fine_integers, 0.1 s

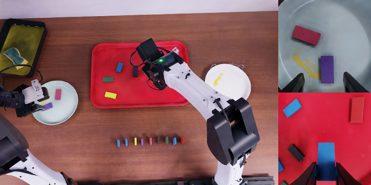R 406 -53 103, 36 -4 -93, -73 -63 -26, 19. L 329 389 57, 20 -40 -89, -94 -34 -6, 46. Camera 27 28 902, 36 -1 -93, -4 -100 0
40557,-5329,10314,-26817,12783,-5295,1928,32870,38874,5738,23262,-16649,6041,4588

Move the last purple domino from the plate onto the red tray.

40558,-5326,10323,-26802,12777,-5309,1251,33242,38731,4817,23083,-16542,6451,4584
